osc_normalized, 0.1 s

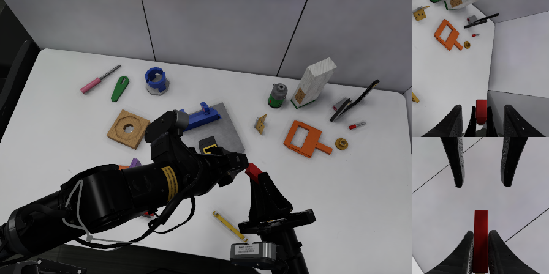R 248 -115 345, 87 44 21, 13 -62 77, 12. L 258 -62 388, 48 -65 -59, 13 -61 78, 35. Camera 101 -46 870, 38 6 -92, 16 -99 0

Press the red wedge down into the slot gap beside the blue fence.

[0.000, 0.000, 0.000, 0.000, 0.000, 0.000, 1.00, 0.000, -0.003, 0.000, 0.000, 0.000, 0.000, 0.30]
